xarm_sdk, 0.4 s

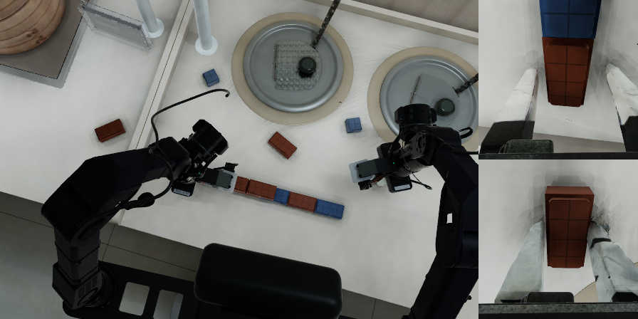R 365 -253 18, -6 13 -99, 92 39 0, 31. L 279 171 17, 11 1 -99, -99 6 -11, 54. Camera 121 28 967, 22 4 -97, 20 -98 0
right.set_servo_cartesian([365.2, -252.7, 17.8, -179.8, -8.2, 112.9])
right.set_gripper_position(264)
left.set_servo_cartesian([279.2, 171.5, 17.0, -173.4, 0.9, -93.4])
left.set_gripper_position(452)

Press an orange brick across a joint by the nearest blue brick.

right.set_servo_cartesian([330.9, -178.6, 62.0, -180.3, -7.4, 105.2])
right.set_gripper_position(157)
left.set_servo_cartesian([303.7, 252.9, 63.1, -175.6, -1.9, -78.5])
left.set_gripper_position(451)
